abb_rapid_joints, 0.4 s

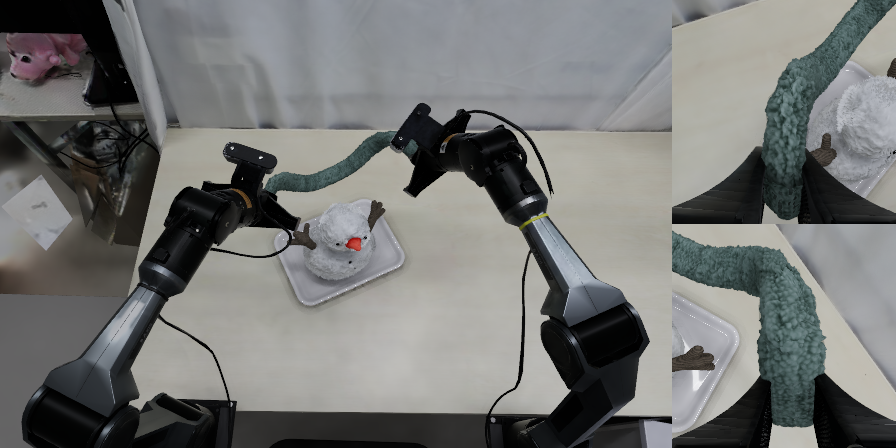R joints 25 106 -105 1 55 -36, 455 -88 299, 57 26 -78, 75 -54 37, 21. L joints -22 79 -72 2 51 -1, 347 180 293, 58 -17 -80, -35 -93 -6, 15. Camera -44 40 958, 47 2 -88, 4 -100 0
T_ROB_R: MoveAbsJ [25.2,106.2,-105.2,0.7,55.3,-36.1], vmax, fine, tool0;
T_ROB_R: g_MoveTo 21.1;
T_ROB_L: MoveAbsJ [-22.1,78.7,-72.3,2.4,51.3,-0.9], vmax, fine, tool0;
T_ROB_L: g_MoveTo 15.1;

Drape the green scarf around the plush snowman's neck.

T_ROB_R: MoveAbsJ [28.5,111.2,-103.1,1.5,51.9,-29.9], vmax, fine, tool0;
T_ROB_R: g_MoveTo 0.0;
T_ROB_L: MoveAbsJ [-23.7,87.0,-72.5,1.4,46.0,-5.1], vmax, fine, tool0;
T_ROB_L: g_MoveTo 0.0;
